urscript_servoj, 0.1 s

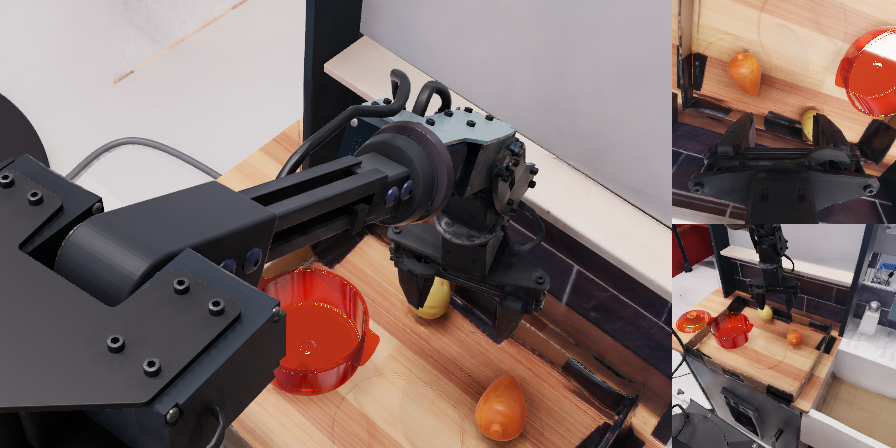R joints 11 5 24 1 52 -9, 306 60 85, 12 -1 -99, -36 93 -5, 48. Camera 12 -132 597, 43 45 -79, 73 -69 0
servoj([0.1926, 0.0938, 0.4160, 0.0101, 0.9100, -0.1649])
rq_move(22)

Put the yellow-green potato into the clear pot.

servoj([0.2921, 0.1076, 0.4051, -0.0392, 0.8544, -0.0438])
rq_move(20)
